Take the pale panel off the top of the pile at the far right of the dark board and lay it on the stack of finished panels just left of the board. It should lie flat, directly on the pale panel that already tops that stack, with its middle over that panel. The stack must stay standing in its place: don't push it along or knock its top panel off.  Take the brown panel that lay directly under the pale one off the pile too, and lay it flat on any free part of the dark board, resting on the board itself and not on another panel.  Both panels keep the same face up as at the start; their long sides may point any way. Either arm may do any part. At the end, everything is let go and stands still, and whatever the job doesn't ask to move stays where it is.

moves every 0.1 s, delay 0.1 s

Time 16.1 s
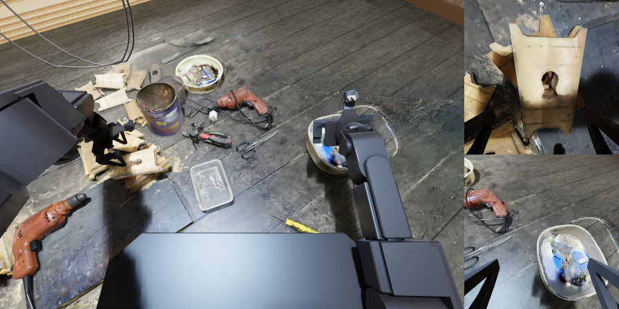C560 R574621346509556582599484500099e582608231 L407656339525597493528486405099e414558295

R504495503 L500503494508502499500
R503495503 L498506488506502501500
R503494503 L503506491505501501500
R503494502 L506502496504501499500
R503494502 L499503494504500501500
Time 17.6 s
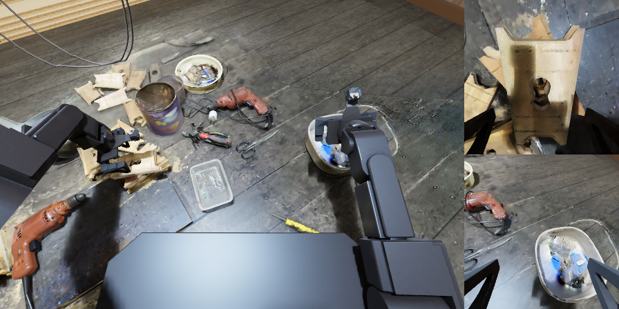C560 R575619347509555583599483500099e582607231 L410658336520598505527500404099e397569273

L494500498
L494500498
L495501498
L498502498
L499503497
L500503498
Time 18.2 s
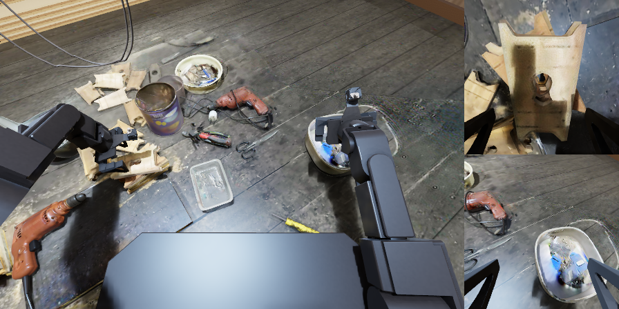C560 R575619347509555583599483500099e582607231 L409657336520598506527500404099e396569273

L500503498
L499503497
L499503497
L500503497
L499503497
L499503497
L499504497
L499504497
L498504497
L498504496
L498504496
L498504496
L496507495
L493511495
L492515494
L492516493498498502500
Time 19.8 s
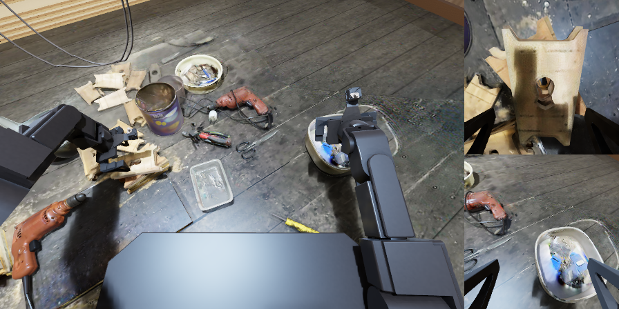C560 R575619347509555583599483500099e582607231 L409658336522597508527501404099e396569273

L496513496
L500512499
L502513498
L506512500
L506509503
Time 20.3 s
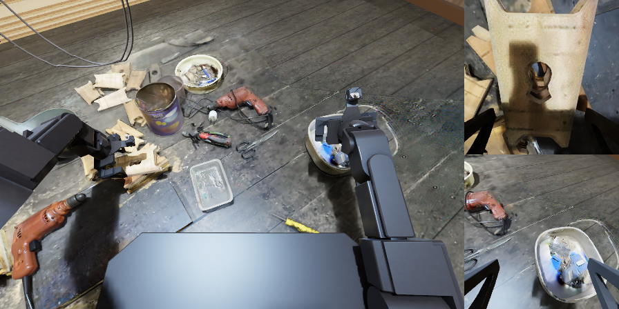C560 R575619347509555583599483500099e582607231 L405663333520598507529501404099e397569274

L505508503
L504504504
L504502505
L505501506
L505501505
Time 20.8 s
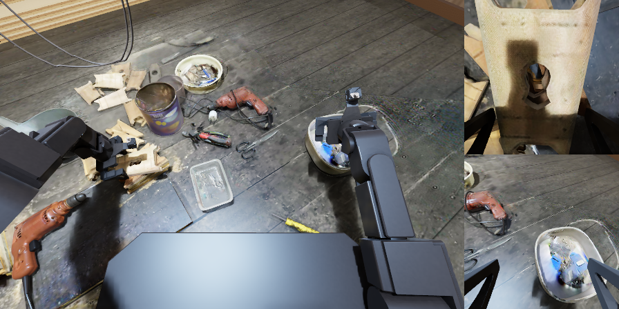C560 R575619347509555583599483500099e582607231 L405665333520598507529500404099e398570275

L506501505
L505501505
L505501505
L505501505
L506500505
L506500505
